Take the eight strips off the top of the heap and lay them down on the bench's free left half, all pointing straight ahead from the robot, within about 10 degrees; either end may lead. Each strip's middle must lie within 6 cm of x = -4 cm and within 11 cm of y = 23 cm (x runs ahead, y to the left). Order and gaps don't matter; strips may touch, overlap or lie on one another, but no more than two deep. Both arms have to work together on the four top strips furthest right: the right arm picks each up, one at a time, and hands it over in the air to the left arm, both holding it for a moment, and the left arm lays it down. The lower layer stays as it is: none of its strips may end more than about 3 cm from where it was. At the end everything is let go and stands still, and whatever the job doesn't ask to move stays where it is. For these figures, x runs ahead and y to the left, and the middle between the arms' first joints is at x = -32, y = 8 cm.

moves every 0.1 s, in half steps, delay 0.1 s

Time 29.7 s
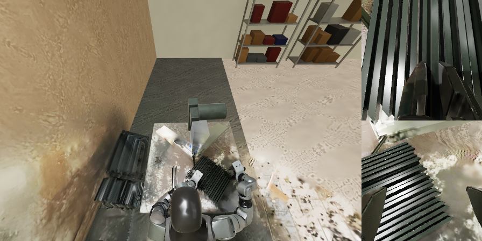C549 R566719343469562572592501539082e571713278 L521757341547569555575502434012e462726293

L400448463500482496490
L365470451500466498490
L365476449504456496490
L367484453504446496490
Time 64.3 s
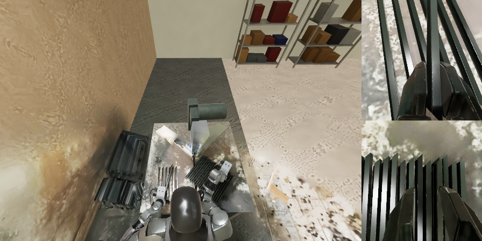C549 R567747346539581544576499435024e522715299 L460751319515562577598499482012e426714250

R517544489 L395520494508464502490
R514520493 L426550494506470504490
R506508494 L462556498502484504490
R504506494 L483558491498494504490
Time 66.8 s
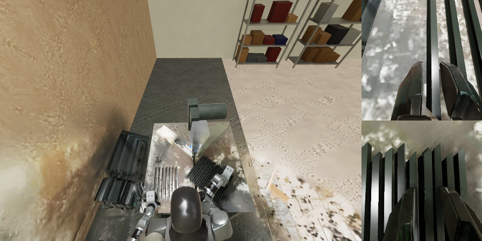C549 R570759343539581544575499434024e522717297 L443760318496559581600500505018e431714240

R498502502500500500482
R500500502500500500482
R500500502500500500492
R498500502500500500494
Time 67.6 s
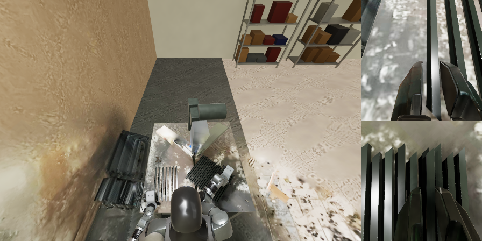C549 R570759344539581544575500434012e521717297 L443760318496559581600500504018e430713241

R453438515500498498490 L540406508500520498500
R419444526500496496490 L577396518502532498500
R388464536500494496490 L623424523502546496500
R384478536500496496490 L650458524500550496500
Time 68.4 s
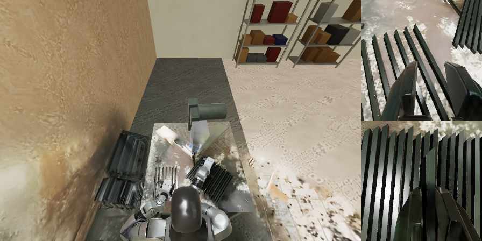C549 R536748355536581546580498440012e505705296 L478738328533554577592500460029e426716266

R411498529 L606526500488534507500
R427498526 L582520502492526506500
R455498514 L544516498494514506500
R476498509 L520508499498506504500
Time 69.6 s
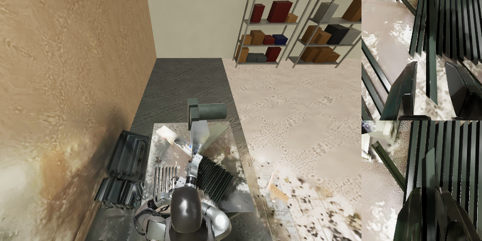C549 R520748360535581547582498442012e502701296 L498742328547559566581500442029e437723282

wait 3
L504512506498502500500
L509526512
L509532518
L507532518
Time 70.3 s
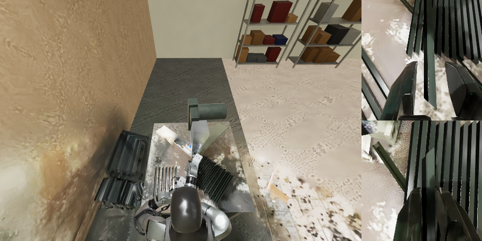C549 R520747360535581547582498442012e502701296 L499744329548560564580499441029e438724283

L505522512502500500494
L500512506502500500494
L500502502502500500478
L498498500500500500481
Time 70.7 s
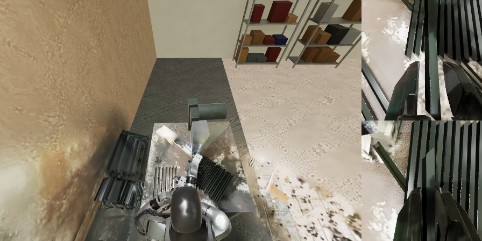C549 R520747360535581547582498442012e502701296 L500748331548560565580500440019e439725282

L498498500500500500492
L500498498500500500494
L500498500500500500494
L498498500500500500494
R500500500500498500514
R500500500500498500513
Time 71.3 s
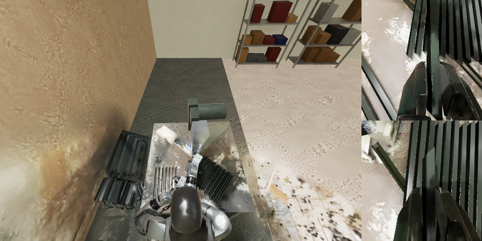C549 R520747360535581547582498442013e502701296 L500748331547560565581500441012e439725282

R502496500500498500510
R502494498
R506472498 L500504502
R510452497 L500510500
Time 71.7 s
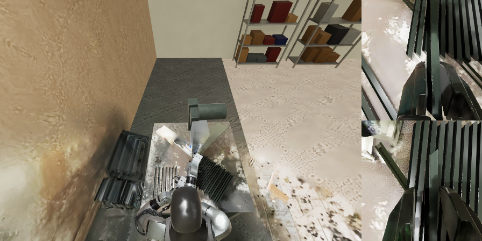C549 R520746360534581548582500443024e502700296 L500748331548560565580500440012e439724282

R549444487502496496500 L476510495502494500490
R587452475504492494500 L449510491500488502490
R626460463506490492500 L413500483502478500490
R638466460508488492500 L391490482504470498490
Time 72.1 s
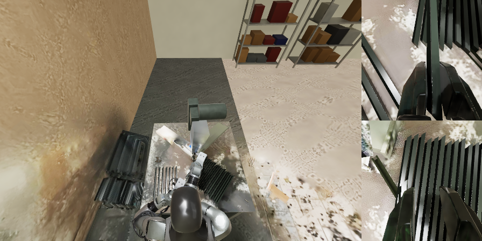C549 R529738359532580551585500447024e504701297 L494751329544561565583500444012e435723276

R642466460510486491500 L369486477506460498490
R638462464512484491500 L359480482510454497490
R618468465510484493500e595546509 L353478484512452495490
R608474468510486495500e570526502 L349474488514450497490
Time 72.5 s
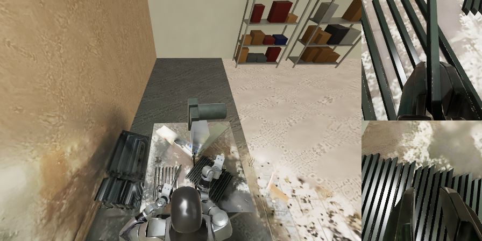C549 R556733352531575558588500453024e520713300 L469752321526564572594499467012e424713259

R597484471506490498500 L349476490514454499490
R594492467 L345482492512454501490
R553500479 L380514499510464503490e519500449
R527504484 L414542501508470504490e528542466
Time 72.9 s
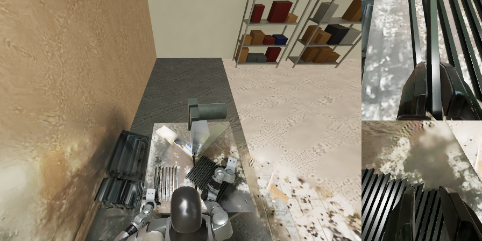C549 R571729349528571564591501459024e530715301 L444751317505561579600498494012e422702245

R511508489e486496503 L454560499502484504490
R513506489e484494503 L479564487496494506490
R515504489 L491542488496500504490
R517506487498506496500 L495524488
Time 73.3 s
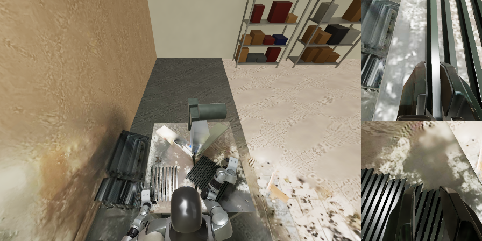C549 R572730349527572564592501460024e529715302 L437758319497557582600498505012e426708242

R508504492 L495512488
R504502496 L495510490
L495508490
L495510490
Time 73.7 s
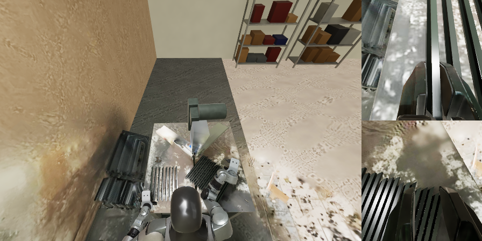C549 R573730347529572563591500459024e530715301 L437760318497558582600499504012e427709242

L498506492
L498504496
hold
hold
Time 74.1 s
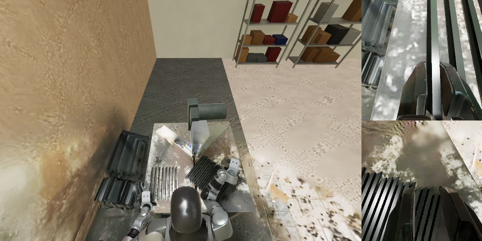C549 R574730347529572563591500459024e530715301 L436760317497559581600500504012e427709242

hold
hold
L500500500500500500514
L500498500500500500506
L500482500
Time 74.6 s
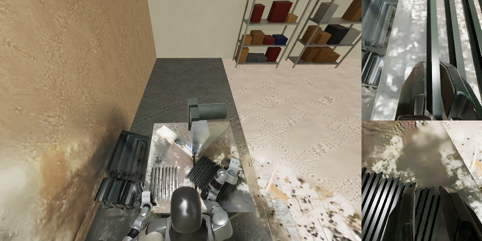C549 R573730347529572563591500459024e529715301 L436760317497559581600500504017e426708242

L500466500
L512432507500502498500
L525408513502504498500
L553400523502508496500
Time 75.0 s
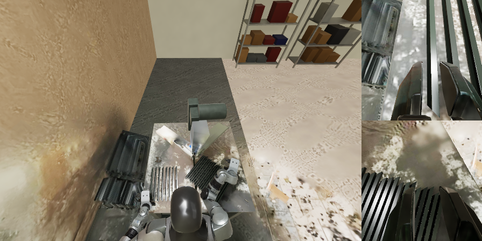C549 R573730347529572563591500459024e529715301 L436754317497560580600502503018e424704242

L574402532504510496500
L576422530502510496500
L565440520498508496500
L538470508
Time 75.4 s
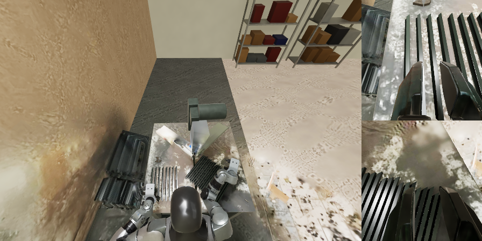C549 R573730347529572563591500459024e529715301 L447738323502558582600501497018e420698249

L518490499
L504502496
hold
hold
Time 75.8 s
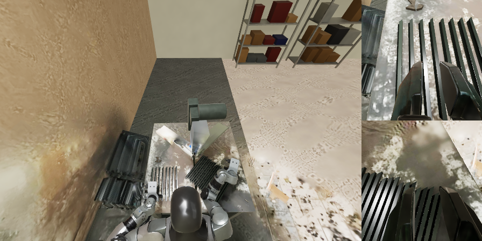C549 R573730347529572563591500459024e529715301 L450735323503559581600500496018e419697253

hold
hold
hold
hold
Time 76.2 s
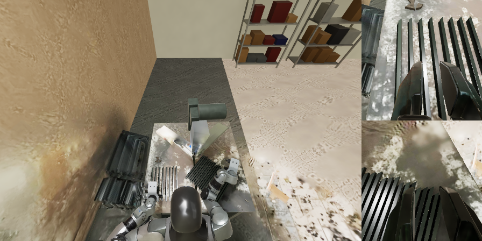C549 R573730347529572563591500459024e529715301 L451735323504559581600500496018e419697253

hold
hold
hold
hold
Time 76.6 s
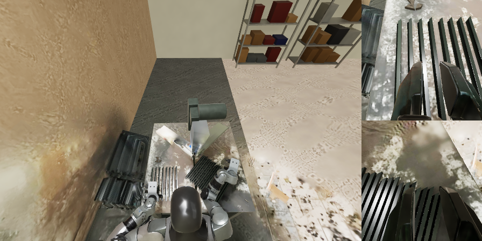C549 R573730347529572563591500459024e529715301 L451735323504559581600500495018e419697253

hold
hold
hold
hold
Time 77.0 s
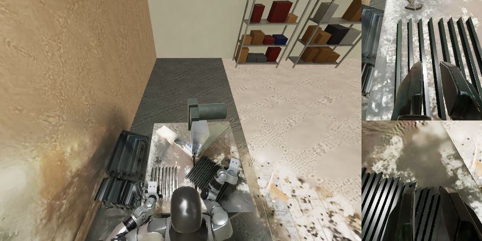C549 R573730347529572563591500459024e529715301 L451735323504559581600500496018e419697253

hold
hold
hold
hold
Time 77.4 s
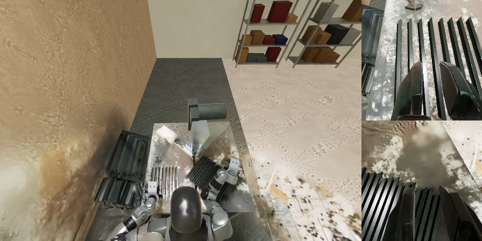C549 R573730347529572563591500459024e529715301 L451735323504559581600500496018e419697253

done
